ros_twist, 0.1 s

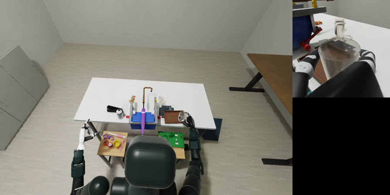R 618 -291 101, 68 71 -18, 73 -69 0, 65, tips 11 55 190, 27 134 188, 7 87 132, -14 98 127, -34 112 121. L 349 386 274, 64 -71 30, 63 71 32, 99, tips 5 68 195, -8 167 190, 15 94 146, 37 102 140, 57 114 132. Camera -41 1 1134, 62 4 -78, 10 -99 2

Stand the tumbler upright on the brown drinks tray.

right_twist: {linear: {x: 0.029, y: -0.004, z: -0.010}, angular: {x: 0.02, y: 0.05, z: -0.02}}
right_gripper: {position: 0.049}
right_thumb: {thumb_x: 0.000, thumb_y: 0.000, thumb_z: 0.000}
right_index: {index_x: 0.000, index_y: 0.000, index_z: 0.000}
right_middle: {middle_x: 0.000, middle_y: 0.000, middle_z: 0.000}
right_ring: {ring_x: 0.000, ring_y: 0.000, ring_z: 0.000}
right_little: {little_x: 0.000, little_y: 0.000, little_z: 0.000}
left_twist: {linear: {x: 0.000, y: 0.000, z: 0.000}, angular: {x: 0.00, y: 0.00, z: 0.00}}
left_gripper: {position: 0.098}
left_thumb: {thumb_x: 0.000, thumb_y: 0.000, thumb_z: 0.000}
left_index: {index_x: 0.000, index_y: 0.000, index_z: 0.000}
left_middle: {middle_x: 0.000, middle_y: 0.000, middle_z: 0.000}
left_ring: {ring_x: 0.000, ring_y: 0.000, ring_z: 0.000}
left_little: {little_x: 0.000, little_y: 0.000, little_z: 0.000}
